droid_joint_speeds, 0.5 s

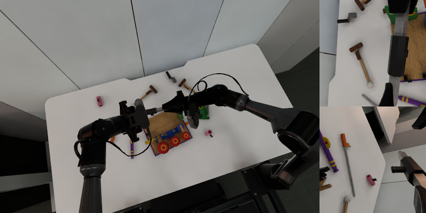R joints 17 118 -74 -85 -49 -15, 380 27 264, 20 93 -30, 38 21 90, 12. L joints -17 99 -80 -30 60 93, 371 137 281, 23 -51 -83, -96 -1 -26, 44. Camera 197 119 916, 29 -10 -95, -33 -94 0

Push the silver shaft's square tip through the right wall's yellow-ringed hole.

[0.03, 0.09, -0.13, -0.07, -0.08, -0.59, 1.00, 0.00, 0.01, -0.01, 0.00, 0.01, -0.01, 0.56]
